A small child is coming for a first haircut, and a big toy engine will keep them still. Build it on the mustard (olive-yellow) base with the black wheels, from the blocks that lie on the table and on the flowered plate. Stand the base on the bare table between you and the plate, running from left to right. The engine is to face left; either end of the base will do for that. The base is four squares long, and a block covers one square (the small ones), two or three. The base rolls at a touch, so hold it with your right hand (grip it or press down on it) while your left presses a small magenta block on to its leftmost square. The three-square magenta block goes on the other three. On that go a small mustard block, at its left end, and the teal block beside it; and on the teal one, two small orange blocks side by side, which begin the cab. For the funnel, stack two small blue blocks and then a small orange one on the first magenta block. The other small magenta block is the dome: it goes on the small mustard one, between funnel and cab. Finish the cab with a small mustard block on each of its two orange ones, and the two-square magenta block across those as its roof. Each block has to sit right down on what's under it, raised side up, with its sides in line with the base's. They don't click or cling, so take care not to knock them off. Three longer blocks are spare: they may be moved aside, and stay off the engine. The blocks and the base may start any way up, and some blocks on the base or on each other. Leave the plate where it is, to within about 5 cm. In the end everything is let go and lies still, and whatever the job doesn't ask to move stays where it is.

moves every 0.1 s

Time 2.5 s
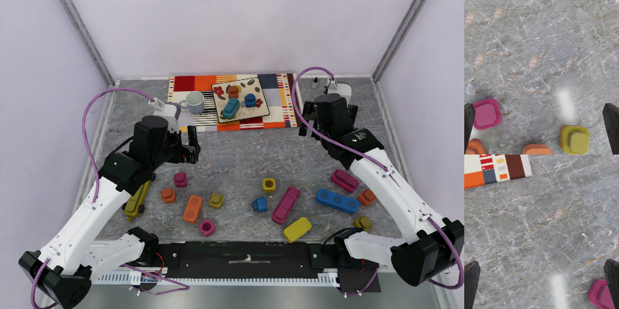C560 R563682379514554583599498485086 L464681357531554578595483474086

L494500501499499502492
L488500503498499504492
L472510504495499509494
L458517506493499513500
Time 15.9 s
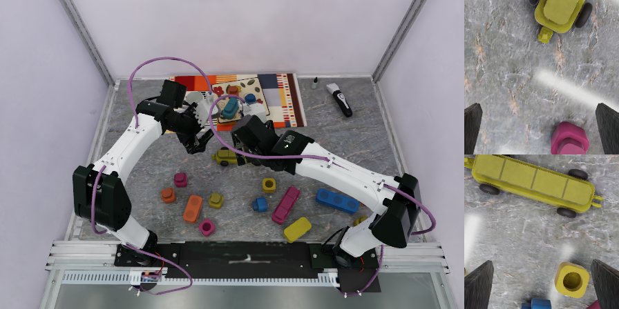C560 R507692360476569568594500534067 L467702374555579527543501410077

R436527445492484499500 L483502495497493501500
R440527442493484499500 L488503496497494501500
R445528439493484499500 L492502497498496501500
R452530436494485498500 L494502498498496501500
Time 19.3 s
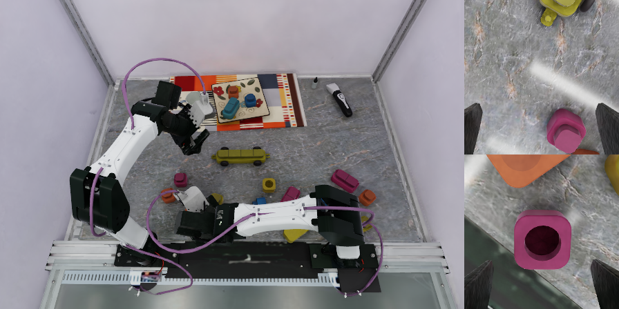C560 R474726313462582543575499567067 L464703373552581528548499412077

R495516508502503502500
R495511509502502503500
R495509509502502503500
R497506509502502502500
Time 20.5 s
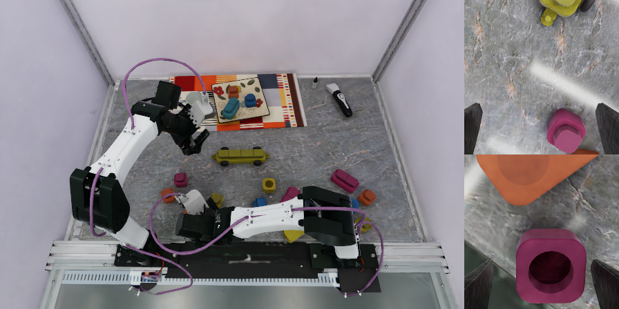C560 R472734314461581544575501566067 L464703373552581528548499412077

R501500506
R501500506
R502500506
R502500506
R502500505
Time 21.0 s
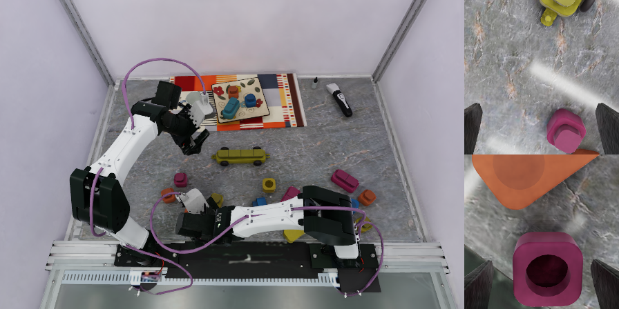C560 R472734315461581544576501565067 L464703373552581528548499412077

R501500503
hold
hold
hold
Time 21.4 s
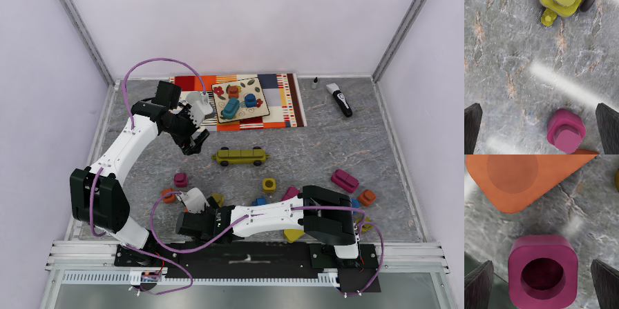C560 R472734315461580545576500564067 L464703373552581528548499412077

hold
hold
R500500500500500500460 L502494498499500499507
R500500500500500500460 L504488496498500499507
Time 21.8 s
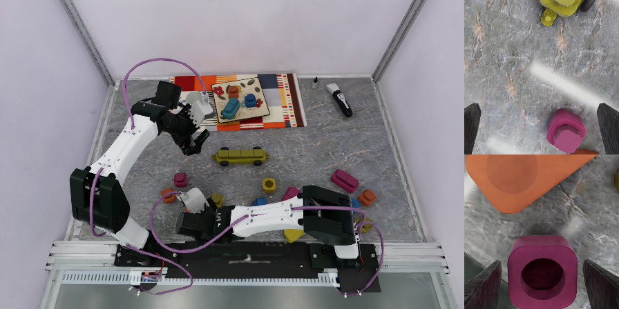C560 R472734315462580546577500564049 L464703373552581528548499412081

R500500500500500500468 L514482487488497496505
R500500500500500500483 L524475479478494494500
R500500500500500500483 L538478467464489492500
R500500500500500500483 L547489453450486492500
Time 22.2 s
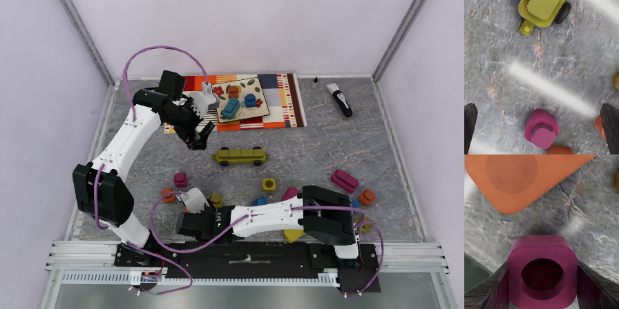C560 R472734315462580546577500564041 L471695370555581519552485416083

R499495498500499501490 L549499440438481495500
R499490496 L549499434432477498500
R503482497503496501490 L546495437435476502500
R506475498506494501490 L543490441439476505500
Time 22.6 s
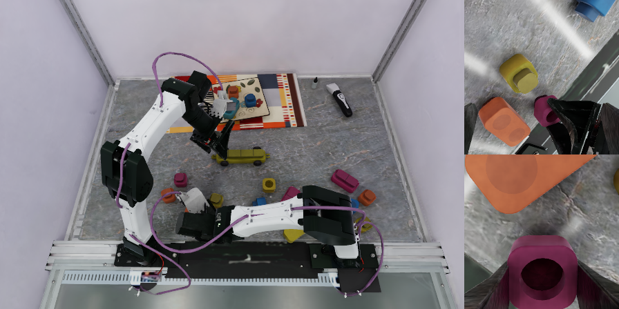C560 R472734316462580546576499565041 L486696357557581484563444446083

R517468502517485495490 L537489452449480506500
R526461505526476490490 L532490461458483507500
R532455508535468483490 L524492470468488507500
R533453513541464478490 L519494477476491506500
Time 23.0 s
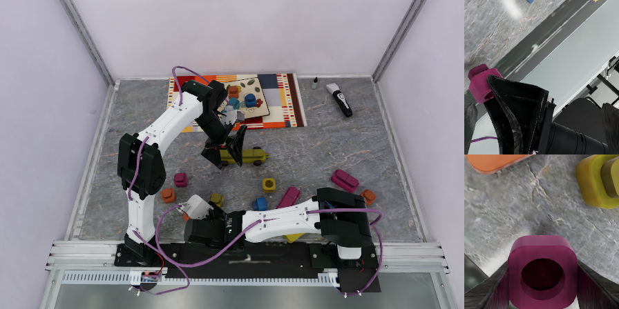C560 R481728317461575554558475577041 L496695348556575465572435477083

R532452518545464474490 L514495482483494504500
R532453520547464471490 L510496486487496503500
R531454519546467469490 L506496489490497502500
R528454518545469469490 L504497491491498502500
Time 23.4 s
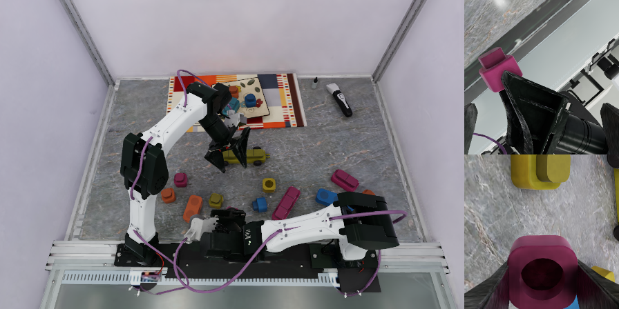C560 R493719322459562567515432572041 L499694346556573462574435483083

R524453517544472468490 L503498492492499501500
R522454516543474467490 L503498492492499501500
R518457515542476466490 L502498492492499501500
R516460513540478466490 L502498493493499501500
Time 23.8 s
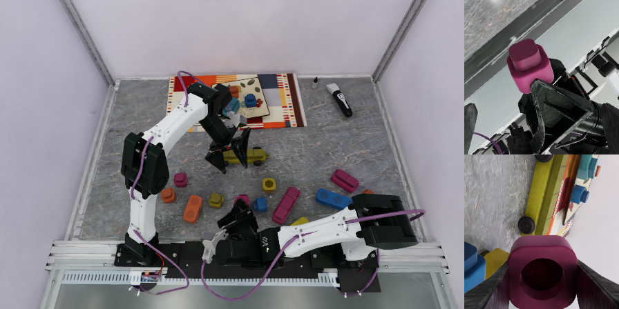C560 R501711328459548577470413538041 L499694346556572460574434486083

R511467516536482468490 L501498494495500501500
R507473518532485471490 L500497496
R501480521524490478490 L500497499
R498485523518494484490 L500498501
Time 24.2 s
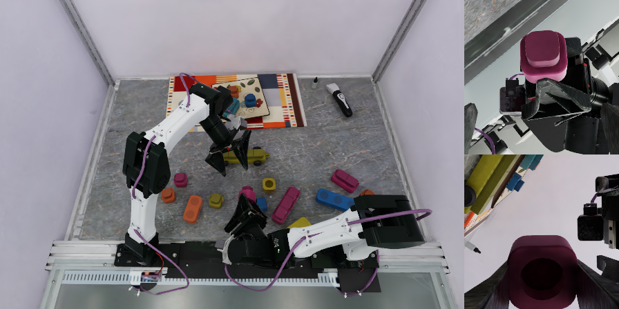C560 R504708333459539583439421507041 L499694344556571457575435489083

R495487523512498492490 L500499502
R493491519508499496490
R492495513505499498490
R493497509503498500490
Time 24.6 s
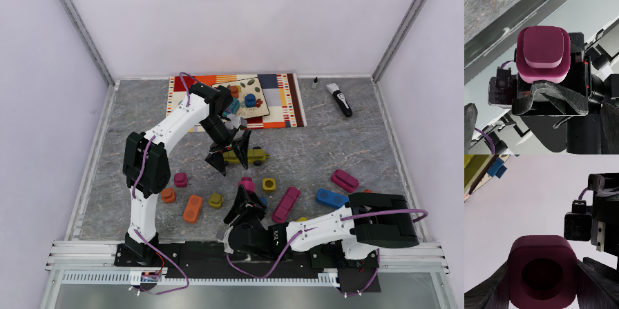C560 R504706339462534586433426500041 L499693344556571457575435489083

R494497506
R495499505500499502490
R494499503
R494500501
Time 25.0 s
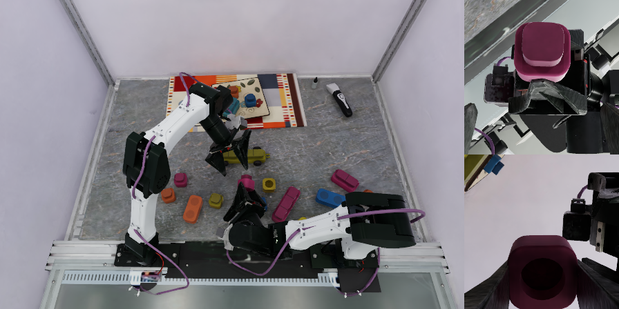C560 R504706341463533587432426499041 L499693344556571457575435489083

R494498500499498502490
R494497500499498503490
R494497500498498503490
R495498500498498503490
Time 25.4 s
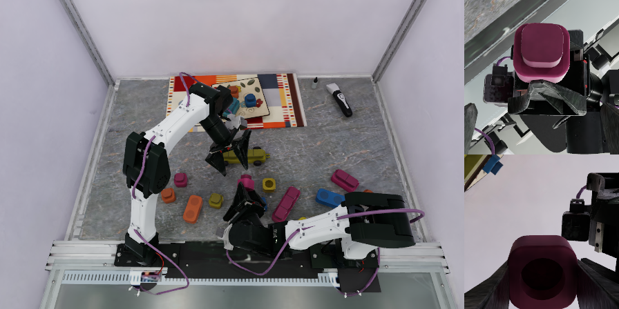C560 R503706341462533587433426499041 L499693344556571457575435489083

R495499499498498503490
R495498499499498502490
R496497499
R497497499
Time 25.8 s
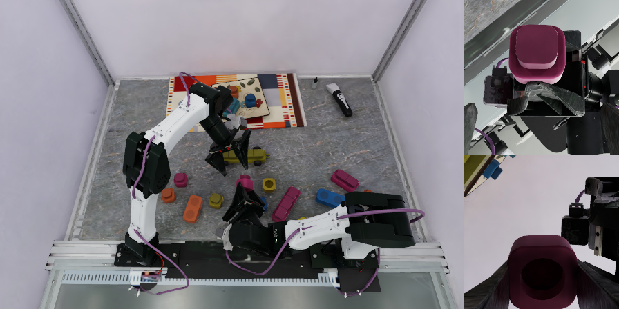C560 R502707341461534586433425499041 L499693344556571457575435489083

R498498500
R499497500
R499497500
R500498500
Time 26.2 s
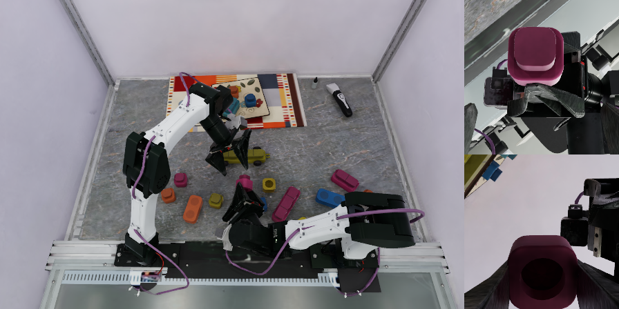C560 R502707341460534585434425499041 L500693344556571457575434489083

R500498500
R500498500
R500498500
R500498500
R500498500
R500498500
R500498500 L501503497
L502506495
L506513490499500499500
L509518485
L511515483497500499500
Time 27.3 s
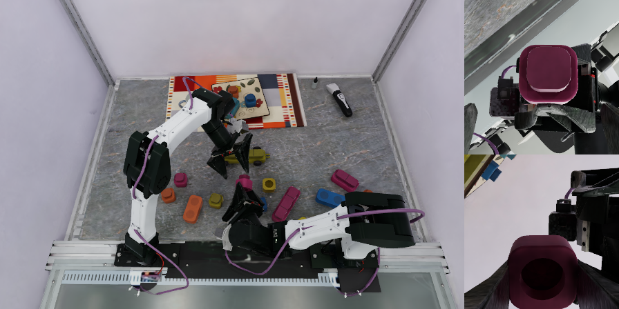C560 R502706341460533585434425499041 L501699343555571456575435489083

L513508485
L512503489500498497500
L510501489499497497500
L509498489499497498500
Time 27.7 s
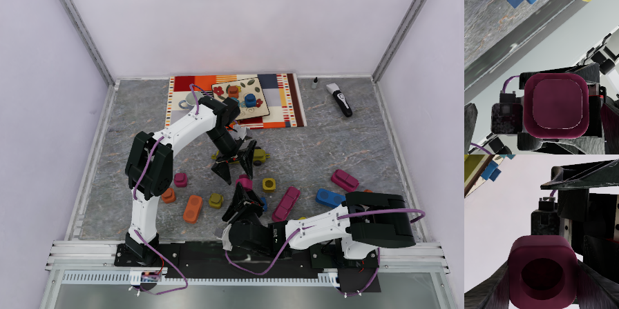C560 R502706341460533585434425499041 L503703341554571455575435488083

L507494491499498497500
L507494490499498497500
L506495489499498498500
L506496488
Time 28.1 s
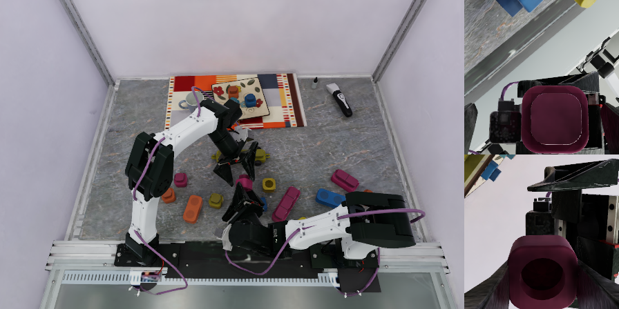C560 R502706341460533585434425499041 L505705340555571456575435489083

L506494489
L505494490
L503493491
L501492491
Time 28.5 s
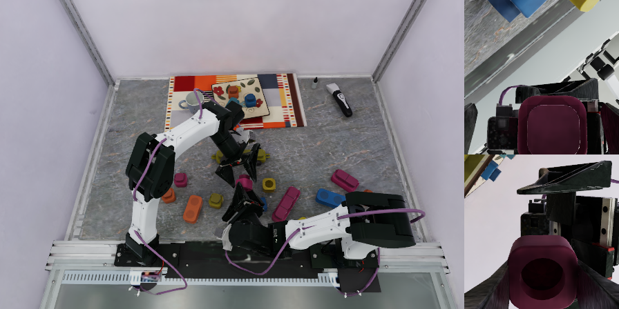C560 R502706341460533585434425499041 L506706340555571456575435489083

L501491491
L501490491
L501491491
L500491491
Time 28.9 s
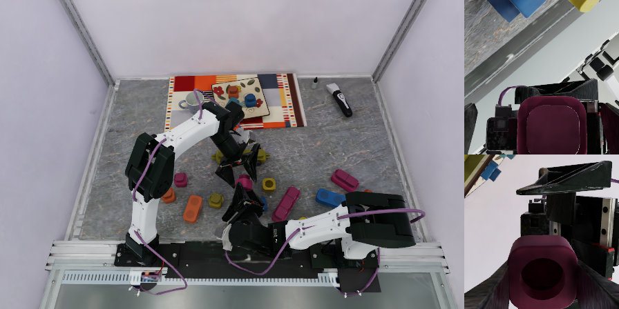C560 R502706341460533585434425499041 L506706339556571457575435489083

L501491492
L501493495
L501497498
hold
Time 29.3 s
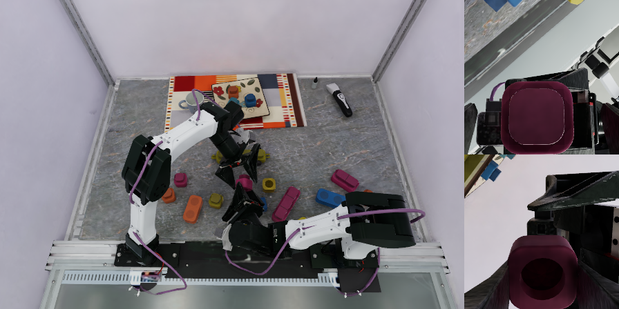C560 R502706341460533585434425499041 L506703337557570457574433490083

L500503500
L499503500
L499503500
L500502501
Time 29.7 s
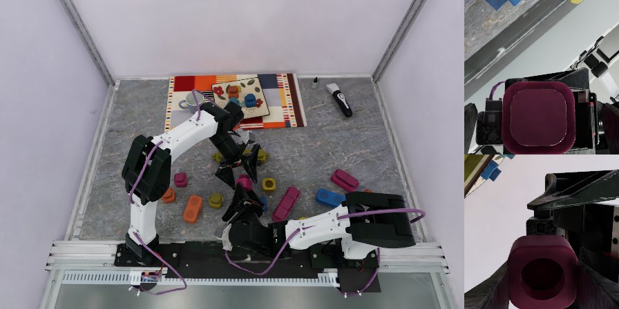C560 R502706341460533586434425499041 L506703337557570456574433490083

hold
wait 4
L500501501500500500460
L500501501500500500460
L500501501500500500460
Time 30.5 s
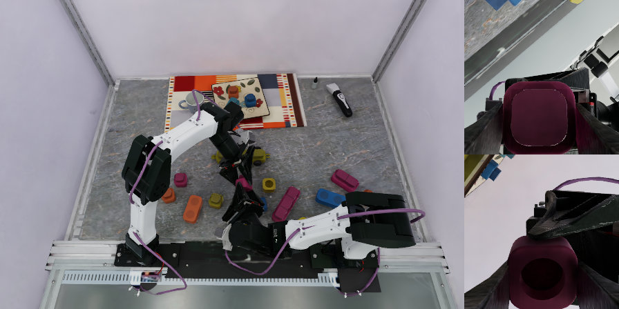C560 R502706341460533586434425499041 L506703337557569456574433491044

L500501501500500500479
L499502501500500501483
L499502501500500500483
L499502501500500500483
L499502501
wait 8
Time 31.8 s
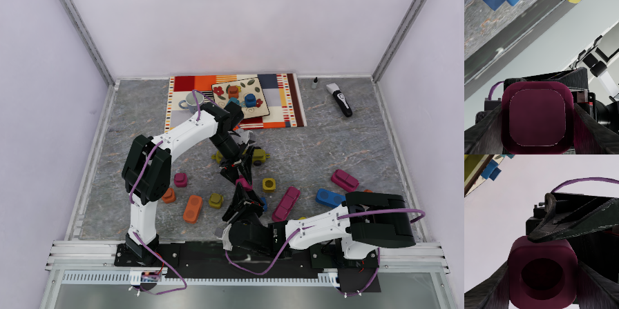C560 R502706341460533586434425499041 L507703337558569456573433491042

R500500500500500500537 L497502506502500501490
R500500500500500500537 L495502512505498501490
R500500500500500500532 L492507527513496501490
L490509542522493500490
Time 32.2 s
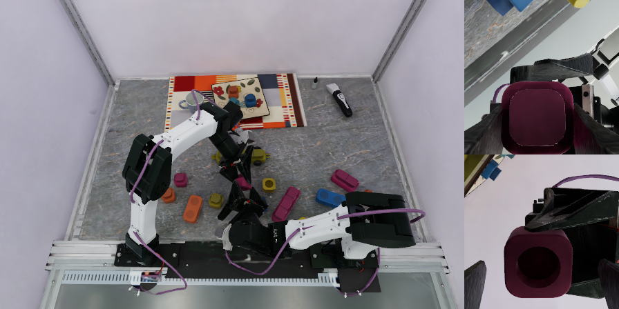C560 R502706341461533586434425499078 L506705340558571459574434490042

R501498495 L484509559535490501490
R502497489 L479506569544488502490
R506494481499500501500 L468492571555488506490
R510492473 L459478572562488508490
